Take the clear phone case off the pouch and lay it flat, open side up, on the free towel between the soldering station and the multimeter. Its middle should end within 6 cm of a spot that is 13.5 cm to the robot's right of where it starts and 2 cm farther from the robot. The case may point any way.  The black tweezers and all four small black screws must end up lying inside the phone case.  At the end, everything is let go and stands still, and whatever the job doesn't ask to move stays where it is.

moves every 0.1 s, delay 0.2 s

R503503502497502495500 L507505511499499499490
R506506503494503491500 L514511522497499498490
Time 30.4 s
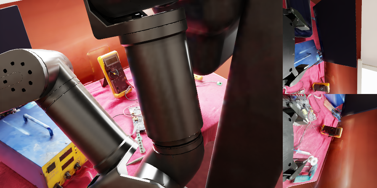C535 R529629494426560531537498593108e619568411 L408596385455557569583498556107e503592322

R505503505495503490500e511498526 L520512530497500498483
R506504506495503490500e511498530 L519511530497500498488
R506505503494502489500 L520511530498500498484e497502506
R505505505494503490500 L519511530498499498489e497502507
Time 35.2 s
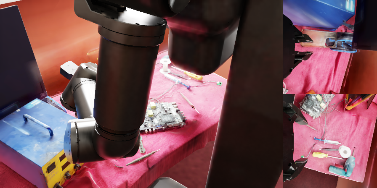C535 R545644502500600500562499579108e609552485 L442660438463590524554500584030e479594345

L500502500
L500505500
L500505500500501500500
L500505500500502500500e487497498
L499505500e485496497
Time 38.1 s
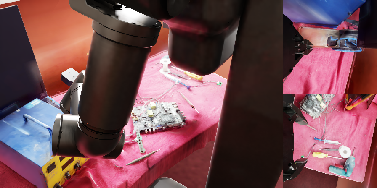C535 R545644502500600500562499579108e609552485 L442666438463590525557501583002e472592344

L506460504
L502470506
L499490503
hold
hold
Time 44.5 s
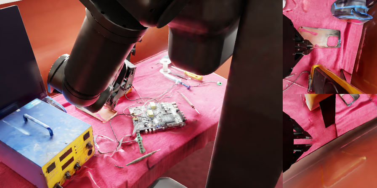C535 R475663527481598498482499598016e544559493 L464668462475595518560501580002e465583373

hold
hold
hold
hold
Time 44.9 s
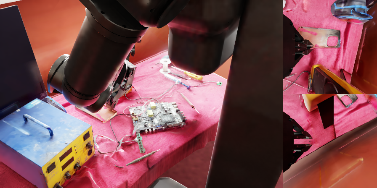C535 R474663527479598497482499598016e544560493 L464668462475595518560501580002e465583373

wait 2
R500502500
R500505499
R500505499
R500505498
R500506498
R500506498
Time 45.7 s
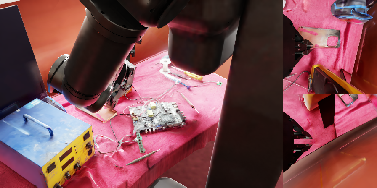C535 R474664527479598497482499598016e544560493 L464668462475595518560501580002e465583373

R499506498
R499506499
R500505498
R500504498
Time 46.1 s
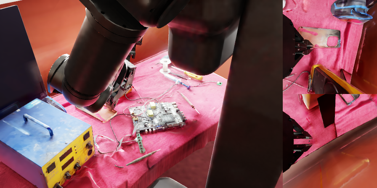C535 R474666527479598497483499598016e543561492 L464668462475595518560501580002e465583373

R500504499
R499503498
R500503498
R500503498
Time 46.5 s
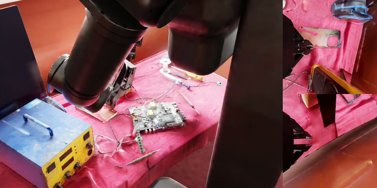C535 R474668527479598497483499598016e542562491 L464668462475595518560501580002e465583373

R500504499
R499504499
R499503498
R500503498
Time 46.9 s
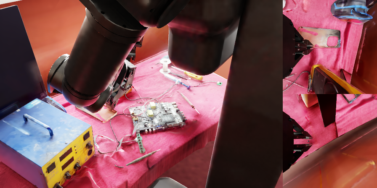C535 R474669527479598497483499598016e542562491 L464668462475595518560501580002e465583373

R500503498
R500504498
R500500500
R500500500
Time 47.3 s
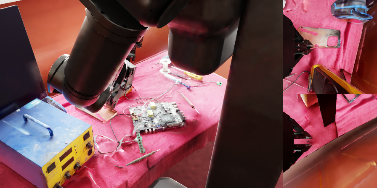C535 R474669527479598497483499598016e541563490 L464668462475595518560501580002e465583373

hold
hold
R500500499500500500483 L500500500500500500518
R500500499500500500483 L500500500500500500518
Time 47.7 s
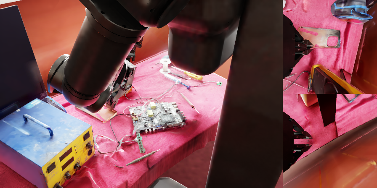C535 R474669527479598497483499598016e541563490 L464668462475595518560501580002e465583373

R500501500500500500492 L500500500500500500514
L500500500500500500505
hold
hold
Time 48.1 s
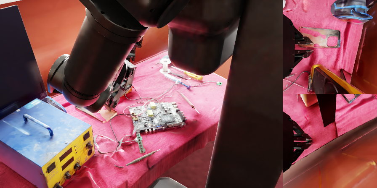C535 R474669527479598497482499598004e541562490 L464668462475595518560501580019e465583373

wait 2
R500478500 L499479499
R500456500500500499497 L499458498
R497465503 L499469502
R495486502 L500490503
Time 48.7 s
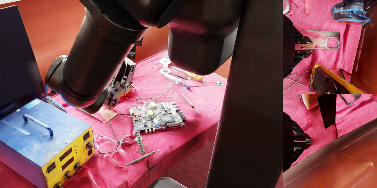C535 R475665526480598496483500598004e543561492 L464662460475595517560502580019e464583372

hold
hold
hold
hold
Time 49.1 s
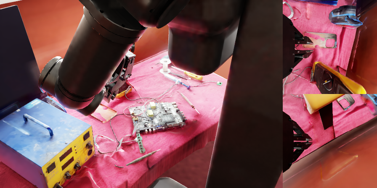C535 R474658527480598497482500598004e547557496 L464657461475595518560501580019e461582369

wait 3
R502486497 L498488495501503500500
R503472494 L495477489502506501500
R505469488500503500497 L491473485504510502500
R509475480499507500497 L491474482504513503500
R513486472499508499497 L489475480504513503500
R516493470499509498497 L491476481505513503500
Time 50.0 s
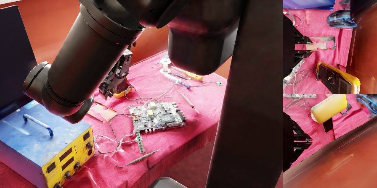C535 R477649523481598498487500599004e553555499 L462649456476594524569499573019e455581362

R516498467498509498497 L490476481505513503500
R516500468498509498497 L491476480504514503500
R516501467498509498497 L490476479504514503500
R514501465498509498497 L490476479504514503500
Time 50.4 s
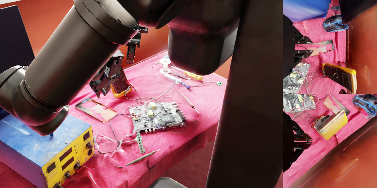C535 R483646511483599500500500600004e560558498 L458640447478591534582498558019e446577349

R509502463498510498497 L488478478504514503500
R505502461498511498497 L487479478505513503500
R499502461497511499497 L486482475504512503500
R494503461496512499497e493523477 L488483474503512503500
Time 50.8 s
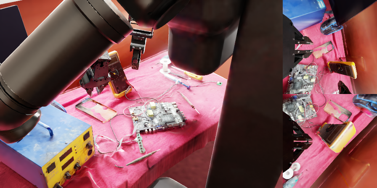C535 R489646497488599503516499599004e563569490 L454631436484588544593498537019e437568335

R488503465497512497497e488515484 L487485474502511502500
R482503467498511497497 L487487473501509501500
R477502470498510497497 L485489472500508501500
R474501473498510498497 L486491472500508501500
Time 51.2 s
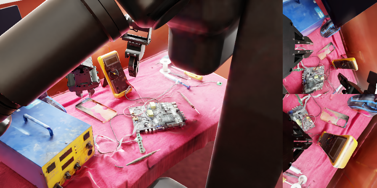C535 R485646483492600502533501594004e559577481 L449626425490587549598499522019e434558322

R472501475499509498497e480498498 L486493472501507501500e503480470
R471500475499508498497e478495501 L487495471501507501500e505479469
R473500479500508498497 L488497470500508501500
R471500477499509498497 L488497470500508501500
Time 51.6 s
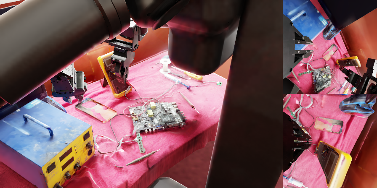C535 R475646473495600501546501589004e551579477 L444623413495586550599499510019e434548310

R472504475499509498497 L493498482500504500500
R472507476499510498497e474496492 L498500494
R477516480499508498497e476493496
R481523486500504498497
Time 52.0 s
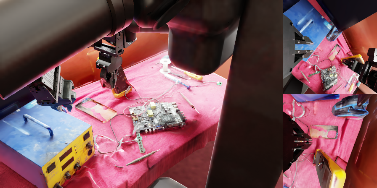C535 R464648463498600500559501581004e542579473 L441622405498586550600500504019e436542302

R488527490
R494524494
R498521498
R498512499e494495503
